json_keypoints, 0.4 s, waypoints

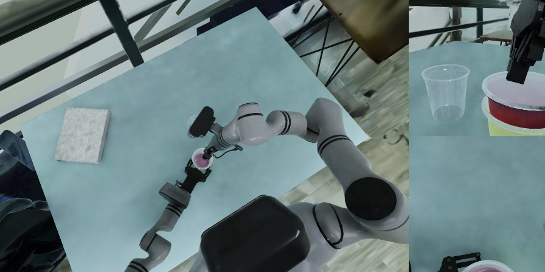R 303 -80 102, 16 24 -96, 49 -86 -14, 3. L 283 -44 28, 47 -81 -34, -87 -50 0, 56. Camera 167 14 855, 24 -14 -96, -52 -86 0
{"right": {"points": [284.0, -109.0, 216.6, 297.4, -69.5, 103.5, 308.9, -89.6, 100.3]}, "left": {"points": [226.3, 53.4, 68.6, 250.1, -63.5, 28.3, 315.9, -25.3, 28.3]}}

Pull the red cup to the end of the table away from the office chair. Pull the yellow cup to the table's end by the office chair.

{"right": {"points": [284.3, -108.6, 306.4, 298.3, -70.2, 193.1, 308.6, -88.3, 190.2]}, "left": {"points": [226.4, 52.7, 69.1, 251.6, -63.0, 27.9, 314.6, -26.5, 28.2]}}
